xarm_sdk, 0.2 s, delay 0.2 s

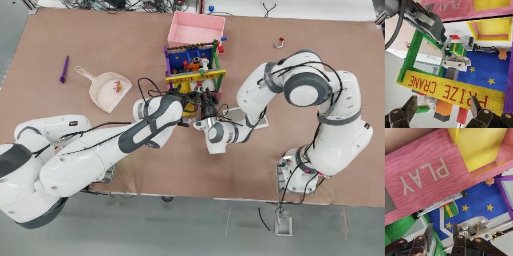R 338 -30 130, 98 21 -2, -19 90 40, 29. L 274 49 264, 88 -33 -34, 24 93 -26, 75. Camera -207 10 1090, 32 1 -95, 5 -100 1
right.set_servo_cartesian([337.8, -30.2, 130.5, 92.5, 66.7, 104.5])
right.set_gripper_position(292)
left.set_servo_cartesian([274.4, 49.2, 264.1, -141.8, 64.6, -159.3])
left.set_gripper_position(759)

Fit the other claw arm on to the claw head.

right.set_servo_cartesian([315.1, -42.5, 130.4, 89.7, 66.8, 100.5])
right.set_gripper_position(287)
left.set_servo_cartesian([274.3, 49.3, 264.2, -141.8, 64.6, -159.2])
left.set_gripper_position(763)
